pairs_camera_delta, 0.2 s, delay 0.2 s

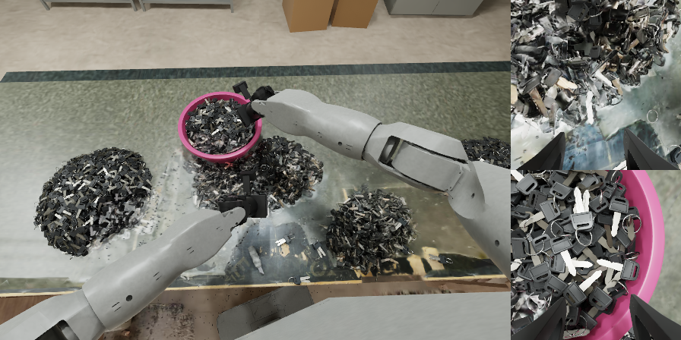R -29 -199 932, -28 1 96, 81 -53 24, 50. L 13 108 820, 36 2 93, 93 -5 -36, 46. Base. Head -20 63. Camera 897, 0 -46 -89

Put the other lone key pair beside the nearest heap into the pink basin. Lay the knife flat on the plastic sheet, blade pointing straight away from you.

R: position x=+49 y=+40 z=-8 rotation rx=-1.4 ry=+0.8 rz=-3.3 grip=+1 | L: position x=-4 y=+38 z=-11 rotation rx=-6.3 ry=+0.6 rz=-8.2 grip=+1 | base forward=+0 left=+0 turn_left=+0.0
